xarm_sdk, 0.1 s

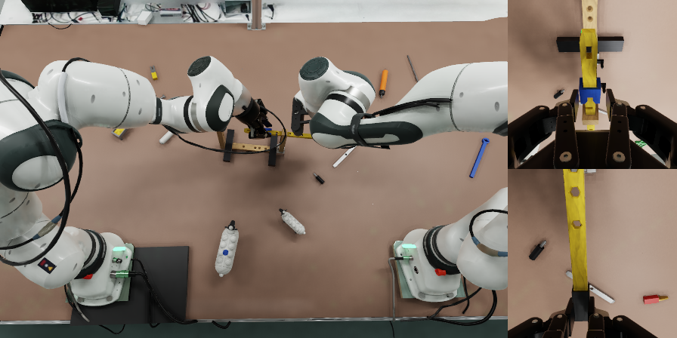R 355 -225 152, -4 -32 -95, 99 -11 -1, 18. L 381 -20 156, -5 -51 -86, 99 -12 1, 36. Camera -85 30 1055, 34 0 -94, -1 -100 0
right.set_servo_cartesian([354.5, -225.1, 151.9, -179.5, 18.9, 83.9])
right.set_gripper_position(174)
left.set_servo_cartesian([380.7, -19.8, 156.0, 179.4, 30.5, 83.0])
left.set_gripper_position(348)

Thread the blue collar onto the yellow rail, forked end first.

right.set_servo_cartesian([354.8, -219.4, 151.8, -179.5, 18.9, 83.9])
right.set_gripper_position(4)
left.set_servo_cartesian([382.8, 4.5, 186.4, 179.0, 30.0, 81.0])
left.set_gripper_position(344)
